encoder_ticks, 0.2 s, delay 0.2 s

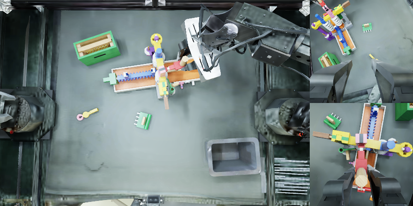R joints -28 1 7 13 69 131, 147 -81 192, -8 27 -96, 95 32 1, 22. L joints -4 -63 32 3 77 20, 11 308 320, 0 -68 -73, -92 29 -27, 32. Camera -5 -7 717, 7 1 -100, 1 -100 0
1726,2054,2131,2191,2834,3542,22,2004,1331,2410,2082,2928,2271,32

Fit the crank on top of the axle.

1729,2058,2127,2191,2831,3545,0,2004,1331,2410,2082,2928,2271,32
